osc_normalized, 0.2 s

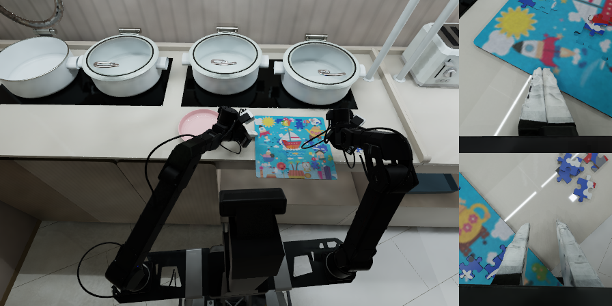R 403 -425 49, 44 -50 -75, -75 -66 0, 32. L 489 -102 15, 36 -79 -50, -91 -41 -1, 0. Camera -113 44 809, 54 -4 -84, -6 -100 0

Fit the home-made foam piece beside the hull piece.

[-0.048, -0.259, -0.036, 0.003, -0.001, -0.283, 0.33, 0.000, 0.000, 0.000, 0.000, 0.000, 0.000, 1.00]
